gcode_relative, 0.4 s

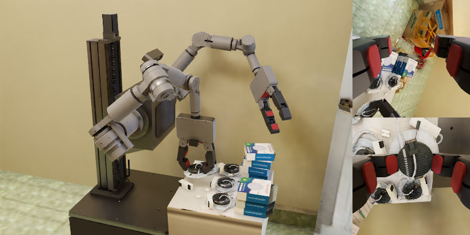R 343 -32 72, 0 15 -99, -100 7 0, 52. L 698 121 294, 47 -61 -64, 34 -54 77, 106. Base. Camera 784 -1635 943, -30 89 -34, 95 32 0

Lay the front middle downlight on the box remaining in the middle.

T1 G91 G1 X3.1 Y0.9 Z14.2 A0.4 B0.0 C0.1 S41.7
